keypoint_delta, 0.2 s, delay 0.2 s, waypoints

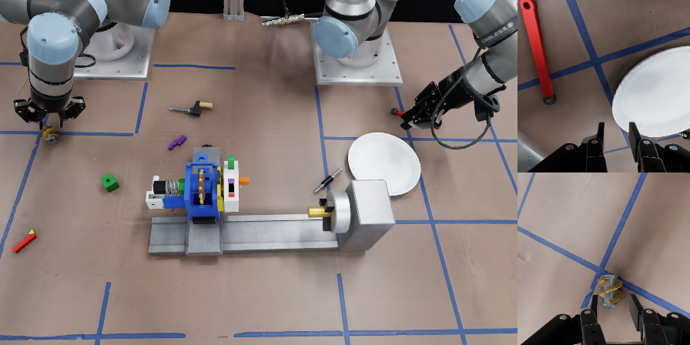R -458 727 531, -42 91 6, 83 36 42, 39. L 407 706 557, -45 89 4, -27 -9 -96, 29. Camera 792, 5 87 49, 100 -5 0

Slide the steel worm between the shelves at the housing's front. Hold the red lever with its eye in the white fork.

R499500500496498498504501502 L528506513508505511507501502
